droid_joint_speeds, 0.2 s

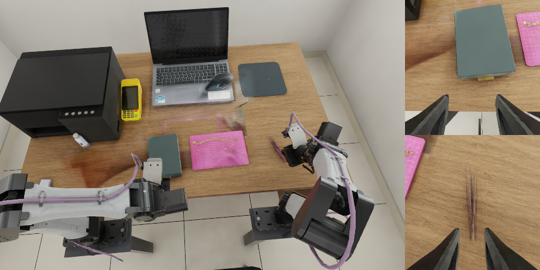R joints -32 64 26 -30 -24 -44, 221 -367 68, 50 16 -85, 30 -96 -1, 27. L joints -84 81 46 -54 -40 -81, 131 104 116, 64 5 -77, -1 -100 -8, 51. Camera -112 -42 858, 47 -2 -88, -8 -100 -2

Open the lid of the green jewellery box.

[0.00, 0.01, 0.01, -0.01, 0.00, 0.00, 0.71, -0.19, 0.90, -0.16, 0.80, -0.26, -0.35, 0.45]
